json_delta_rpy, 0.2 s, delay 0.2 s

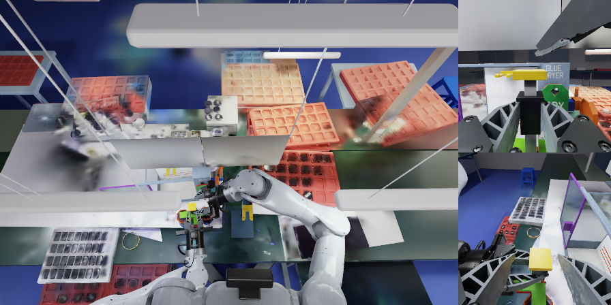R 325 175 351, -13 82 -56, 99 16 0, 50. L 332 193 284, 98 16 8, 16 -99 -1, 20. Camera 30 56 1284, 49 0 -87, 1 -100 1

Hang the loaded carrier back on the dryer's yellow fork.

{"right": {"position": {"x": -34.8, "y": -37.0, "z": 12.6}, "rotation": {"roll": 5.6, "pitch": -9.1, "yaw": 4.8}}, "left": {"position": {"x": 0.4, "y": 2.9, "z": -0.3}, "rotation": {"roll": 0.3, "pitch": 0.0, "yaw": 0.0}, "grip": 0.00}}
